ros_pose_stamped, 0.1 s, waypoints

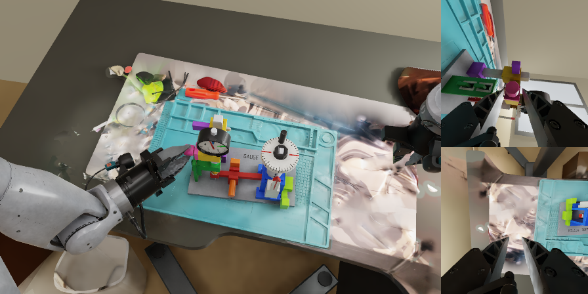R 439 -268 173, -1 1 -100, 3 100 1, 22. L 403 158 142, 73 -67 -10, 12 -1 99, 32. Camera 83 40 790, 47 7 -88, 16 -99 0
right_pose: {position: {x: 0.4386, y: -0.2678, z: 0.1725}, orientation: {x: -0.017, y: -1.000, z: -0.005, w: 0.003}}
right_gripper: {position: 0.0215}
left_pose: {position: {x: 0.4029, y: 0.1576, z: 0.1417}, orientation: {x: 0.665, y: 0.325, z: 0.246, w: 0.626}}
left_gripper: {position: 0.0321}

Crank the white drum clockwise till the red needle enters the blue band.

right_pose: {position: {x: 0.4438, y: -0.2366, z: 0.2025}, orientation: {x: -0.056, y: -0.998, z: -0.009, w: 0.017}}
right_gripper: {position: 0.0227}
left_pose: {position: {x: 0.3887, y: 0.1723, z: 0.1455}, orientation: {x: 0.663, y: 0.323, z: 0.248, w: 0.628}}
left_gripper: {position: 0.0326}
